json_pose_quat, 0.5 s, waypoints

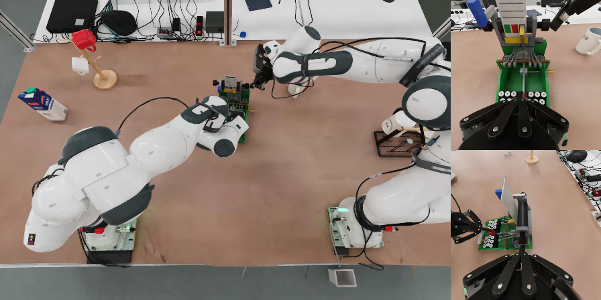R 561 -100 163, 5 48 -87, 99 -13 -1, 1. L 414 3 73, 66 -8 -75, -11 -99 1, 0. Camera -88 20 1054, 35 1 -94, 0 -100 -1
{"right": {"position": [0.561, -0.100, 0.163], "rotation": [0.169, -0.728, -0.638, -0.185], "gripper": 0.001}, "left": {"position": [0.414, 0.003, 0.073], "rotation": [0.025, 0.934, -0.051, 0.352], "gripper": 0.000}}

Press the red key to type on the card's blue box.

{"right": {"gripper": 0.000}, "left": {"position": [0.418, 0.001, 0.069], "rotation": [0.024, 0.931, -0.059, 0.359]}}
